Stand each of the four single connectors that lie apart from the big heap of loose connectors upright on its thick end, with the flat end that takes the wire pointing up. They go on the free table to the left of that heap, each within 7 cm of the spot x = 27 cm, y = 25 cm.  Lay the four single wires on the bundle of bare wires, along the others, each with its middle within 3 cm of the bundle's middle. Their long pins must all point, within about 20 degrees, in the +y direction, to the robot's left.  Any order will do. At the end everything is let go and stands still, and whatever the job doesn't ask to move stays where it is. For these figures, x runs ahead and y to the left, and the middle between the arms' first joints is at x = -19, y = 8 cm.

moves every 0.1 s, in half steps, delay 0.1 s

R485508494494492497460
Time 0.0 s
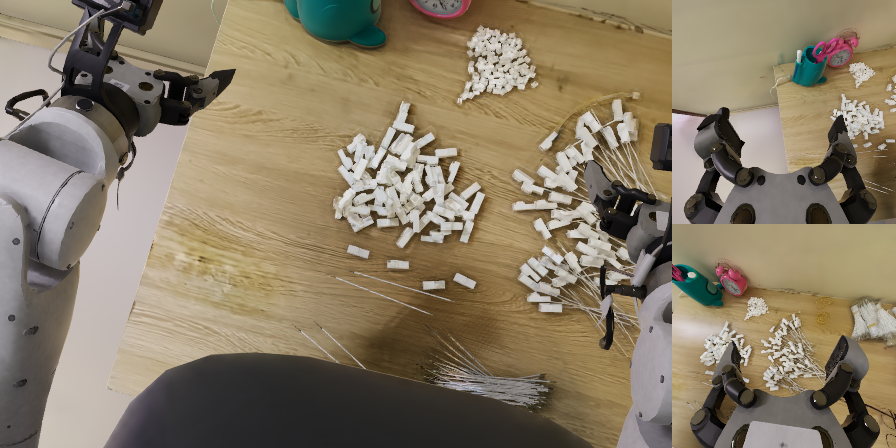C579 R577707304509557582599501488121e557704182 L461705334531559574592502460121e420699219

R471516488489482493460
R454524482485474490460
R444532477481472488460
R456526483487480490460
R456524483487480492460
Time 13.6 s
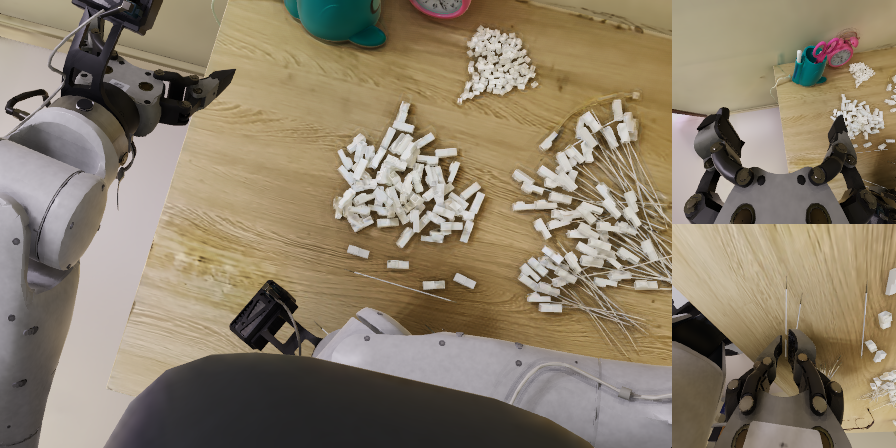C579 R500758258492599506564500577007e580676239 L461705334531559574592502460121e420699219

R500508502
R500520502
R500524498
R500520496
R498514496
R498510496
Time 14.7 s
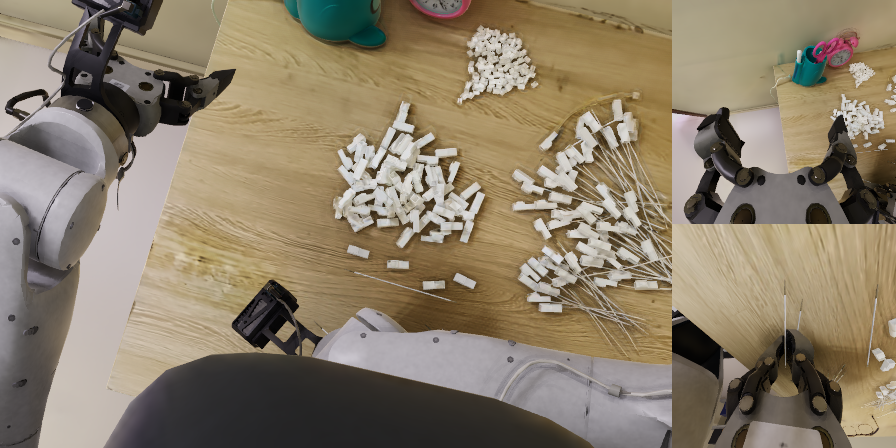C579 R500762259492599507565500576001e578676239 L461705334531559574592502460121e420699219

hold
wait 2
R500490498
R500478498
R500464502
R501456506
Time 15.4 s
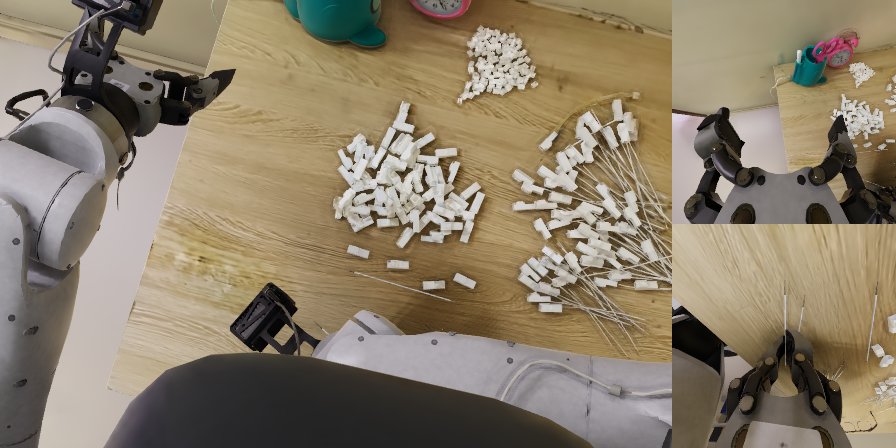C579 R500760257493600506565500576000e579676240 L461705334531559574592502460121e420699219

R499470508
R499488508
R502498504
R500498504
R500498504
R500498504
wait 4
R523494497500492500500
R543488491500482500500
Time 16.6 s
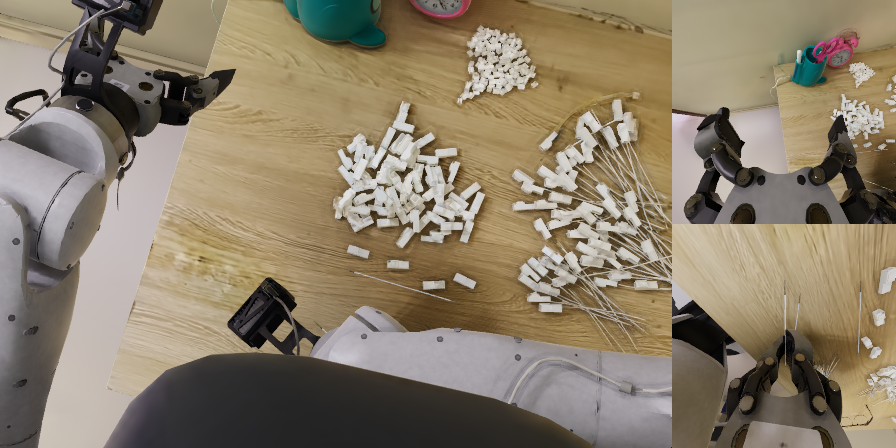C579 R500755258492599506564500577000e581673240 L461705334531559574592502460121e420699219

R564490488500480500500
R572492485500480500500
R578494485500480498500
R552498490500488498500
R550500490500488500500
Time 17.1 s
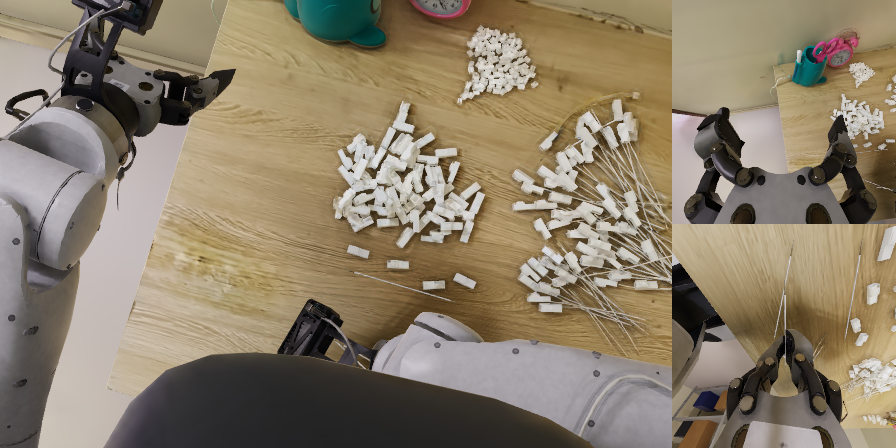C579 R515753256491600505550500586000e594666235 L461705334531559574592502460121e420699219

R560500485500482500500
R578502485500482498500
R550500490500490500500
R548504490500490500500
R548508488500484500500
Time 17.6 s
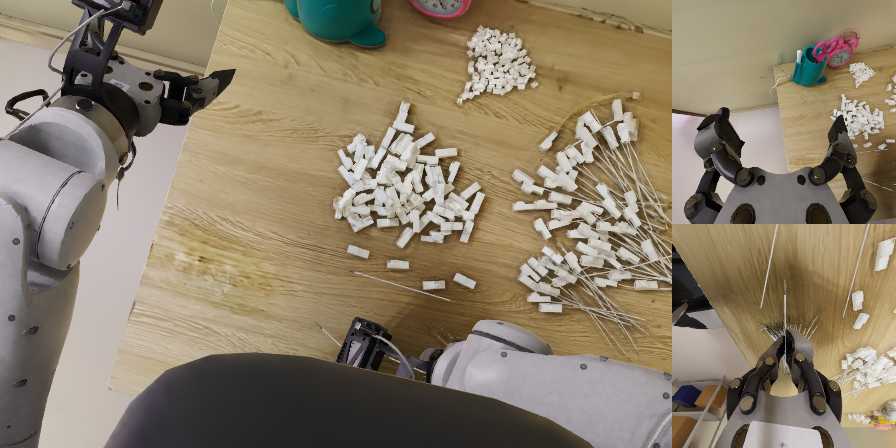C579 R528753253490599504539500592000e603660228 L461705334531559574592502460121e420699219

R554510486500488498500
R544506489500490500500
R533504490498492500500
R521504494
R513508495500494500500
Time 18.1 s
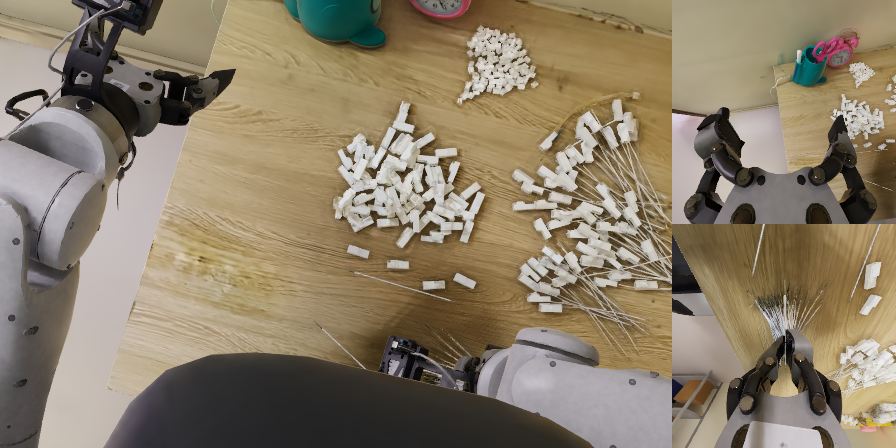C579 R538754251490599503530500595000e609656221 L461705334531559574592502460121e420699219

R513512494500492500500
R515514494500492498500
R513512495500494500500
R511512495498494500500
R513512495498494500500
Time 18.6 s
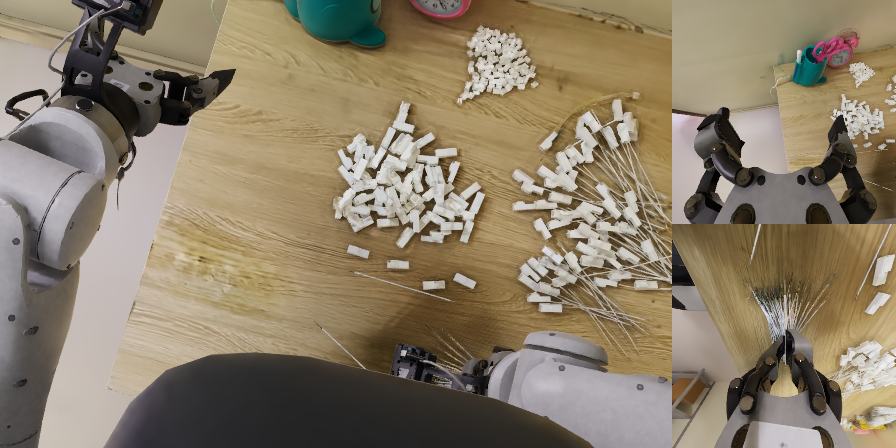C579 R541757251490599503524500597000e610656220 L461705334531559574592502460121e420699219

R511510495
R507506495
R502502496
hold
hold
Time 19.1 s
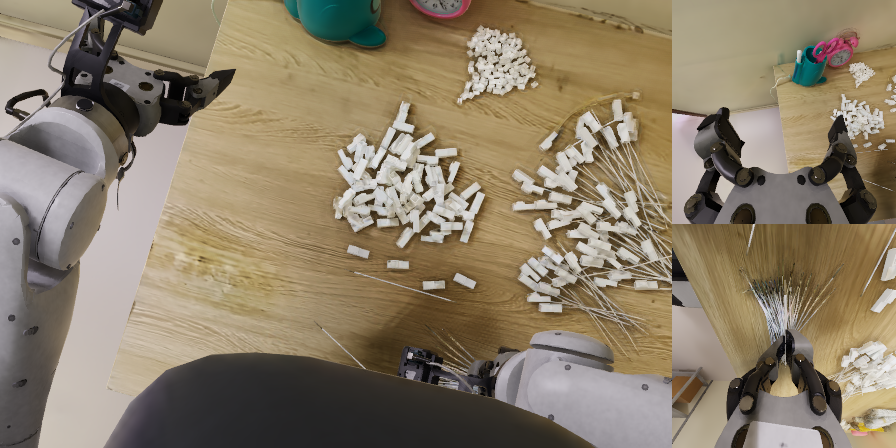C579 R542758250490599502522500597000e610655219 L461705334531559574592502460121e420699219

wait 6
R500500500500498500514
R500500500500498500508
R500492500500500500506
R500486500
R483480504500510500500
R469474510502518500500
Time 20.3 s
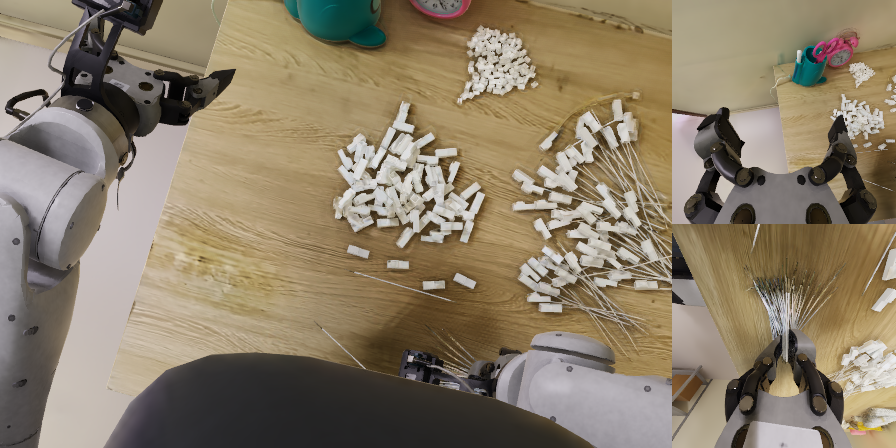C579 R542756250491600502525500597007e609656221 L461705334531559574592502460121e420699219

R442478513502522500500
R428486513500522500500
R426490511500518502500
R428494513500518502500
R424498513500522502500
